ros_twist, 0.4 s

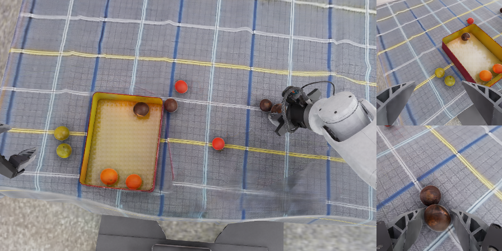R 470 -220 17, 32 39 -86, 77 -64 0, 43. L 300 373 171, 49 -30 -82, -53 -85 0, 75. Camera 148 -12 1035, 25 2 -97, 10 -100 0

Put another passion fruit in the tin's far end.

right_twist: {linear: {x: -0.005, y: -0.002, z: 0.035}, angular: {x: 0.00, y: 0.00, z: 0.00}}
right_gripper: {position: 0.034}
left_twist: {linear: {x: 0.000, y: 0.000, z: 0.000}, angular: {x: 0.00, y: 0.00, z: 0.00}}
left_gripper: {position: 0.075}
